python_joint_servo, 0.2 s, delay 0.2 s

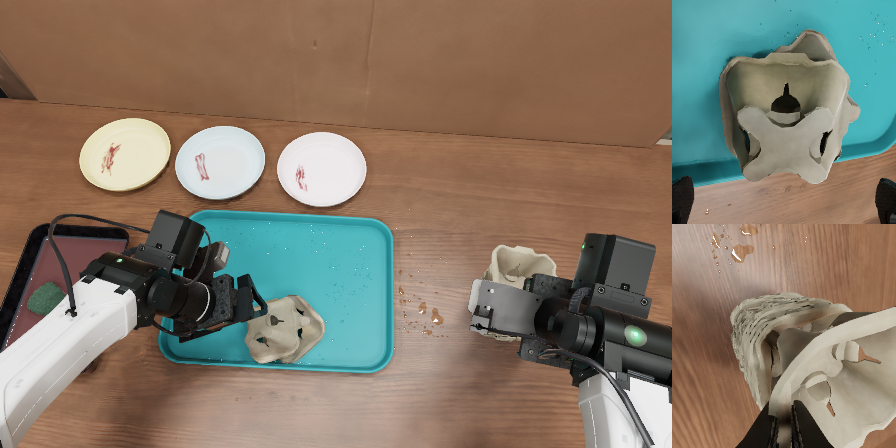R joints -13 69 67 -62 -6 -94, 275 -294 224, 44 0 -90, 89 -13 44, 8. L joints -13 86 54 -44 25 -30, 271 111 110, 11 -48 -87, 19 -85 49, 86. Camera 51 -42 847, 47 2 -88, 7 -100 2
right.servo_j([-0.228, 1.210, 1.165, -1.086, -0.113, -1.642])
right.gripper.move(0.008)
left.servo_j([-0.230, 1.493, 0.938, -0.768, 0.443, -0.518])
left.gripper.move(0.086)

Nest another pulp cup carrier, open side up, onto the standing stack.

right.servo_j([-0.233, 1.271, 1.219, -1.066, 0.011, -1.717])
right.gripper.move(0.000)
left.servo_j([-0.230, 1.495, 0.939, -0.776, 0.443, -0.509])
left.gripper.move(0.087)
